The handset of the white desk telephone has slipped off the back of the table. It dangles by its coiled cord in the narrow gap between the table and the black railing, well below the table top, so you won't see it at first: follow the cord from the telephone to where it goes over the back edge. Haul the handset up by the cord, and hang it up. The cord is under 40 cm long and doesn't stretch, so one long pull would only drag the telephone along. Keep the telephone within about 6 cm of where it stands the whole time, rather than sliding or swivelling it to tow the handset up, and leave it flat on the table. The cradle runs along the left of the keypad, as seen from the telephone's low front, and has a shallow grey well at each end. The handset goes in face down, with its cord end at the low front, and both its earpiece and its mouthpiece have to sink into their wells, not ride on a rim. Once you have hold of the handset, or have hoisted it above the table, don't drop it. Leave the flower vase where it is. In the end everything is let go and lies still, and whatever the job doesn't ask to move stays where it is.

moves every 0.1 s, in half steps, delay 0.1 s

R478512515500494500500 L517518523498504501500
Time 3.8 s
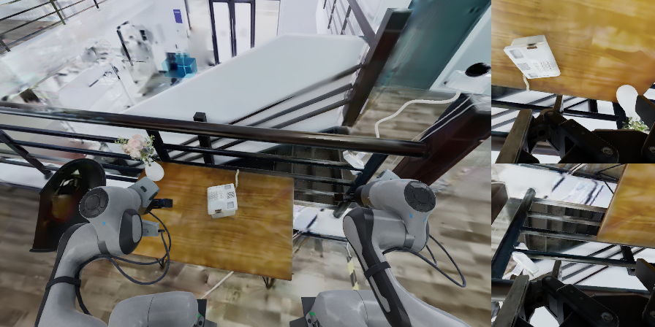C551 R596681355501587550400502499088e583642205 L411686351501588547400503497088e430641204

R456522531500488500500 L536536548494506501500
R419540557500478500500 L564562585489512502500
R390554577500472502500 L586582617485516501500
R372562589497468503500 L599596636483516502500
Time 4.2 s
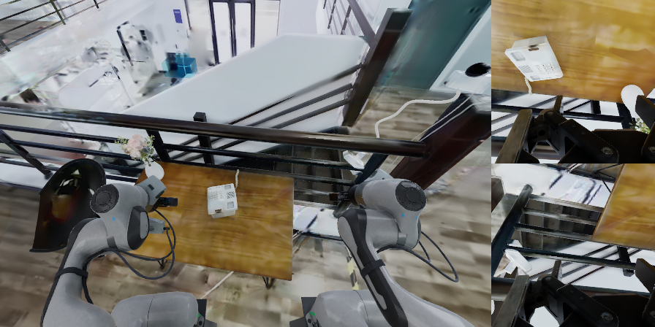C551 R591684358499586550400503493088e585640207 L416691356501589545400501501088e429636209

R366566596497466503500 L603602646481516502500
R368566598497466503500 L604598652479516501500
R370564599497464503500 L601594655479516501500
R372560599496464501500 L601592657482516500500
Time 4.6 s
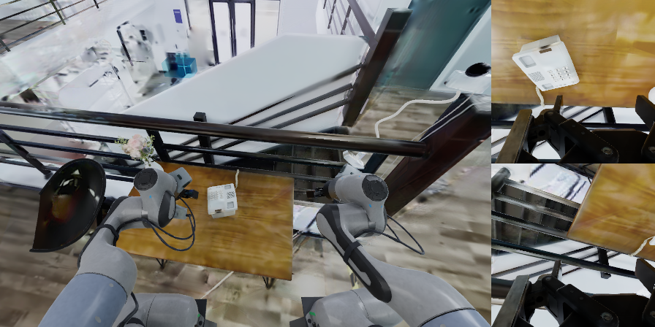C551 R571695370490586550403502477088e591629221 L430706374503593537401499511088e426622234

R371554601496466501500 L601592657482516500500
R372552606496466501500 L603592656482516500500
R372554608497466503500 L604592654484514500500
R373556610497466503500 L605592656484514500500
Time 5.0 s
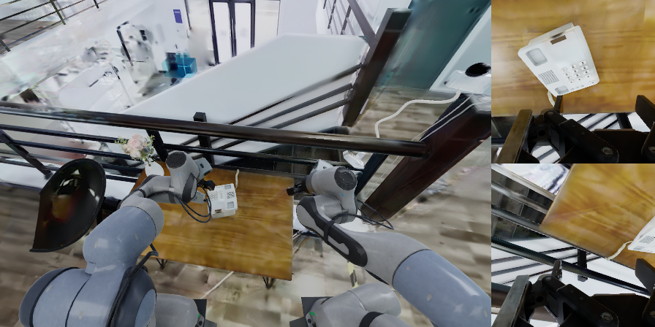C551 R552704382481587546408502460088e592620242 L445721393504596528402498520088e428616266

R375558610498466501500 L603594656485514503500
R373558612498466500500 L601594655485516503500
R373558612500466500500 L599596655483516504500
R390548601500472500500 L582582632485514505500
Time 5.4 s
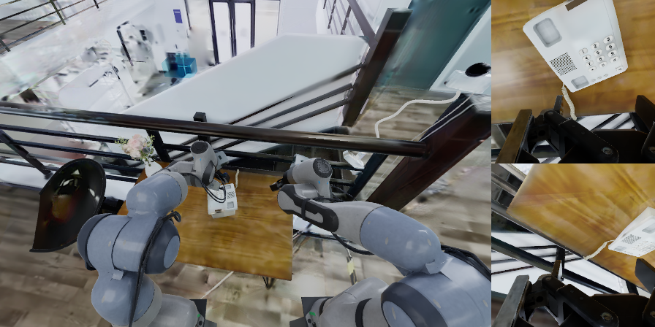C551 R534713394473587541417500445088e586616265 L460735413506598520404500529088e433622294

R409540590502476500500 L566566614486512505500
R444520565502486500500 L539538579492508506500
R470504542502492500500 L518512547495504505500
R488492526 L504494526
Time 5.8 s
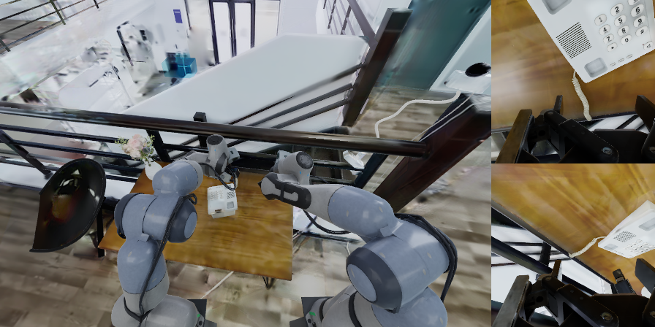C551 R522721404469588537423500436088e576617281 L470747427507599514406501534088e437633313

R492486515 L497484512
R494484509 L495484505
R494486509 L495488503
R495490505 L495492503
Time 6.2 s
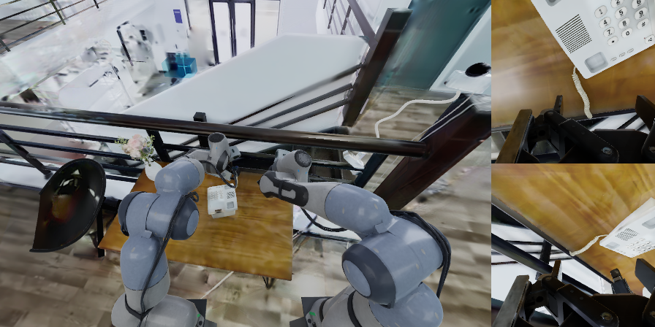C551 R521721406469587538424500435088e575617283 L471746429506599513406501535088e438635315

R495494503 L498496501
R496498499
hold
hold
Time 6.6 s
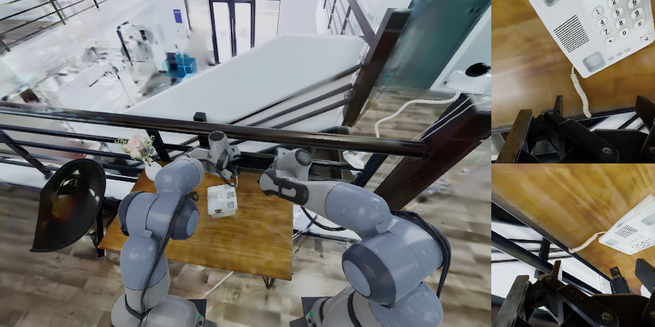C551 R520719407468587538424500435088e575617283 L470745430505599513406500535088e438635315

hold
hold
hold
L509520523507500497493
L516538545511500496493
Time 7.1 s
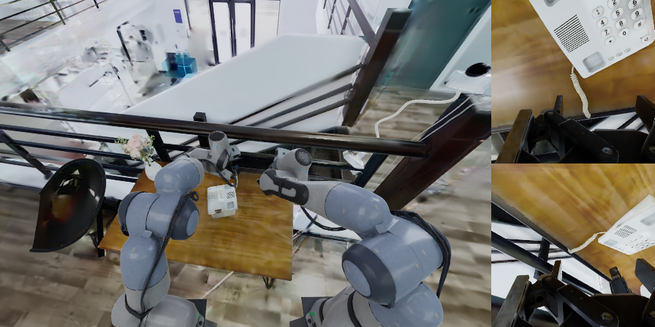C551 R520719407468587537424500435088e575617283 L470745430505599513406500535088e438635316

L523550559514500495493
L528564574518500494492
L530570583518500494492
L528564583518500494492
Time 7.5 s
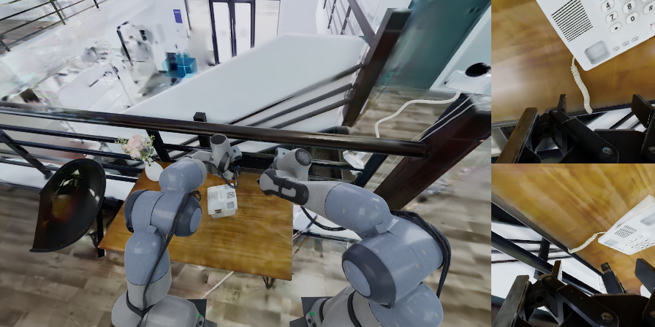C551 R520719407468587537424500435088e575617283 L473751435507598518406500535078e439639320

L529564585518500492492
L529562587520500492493
L526556582520500492493
L526562580518500494493
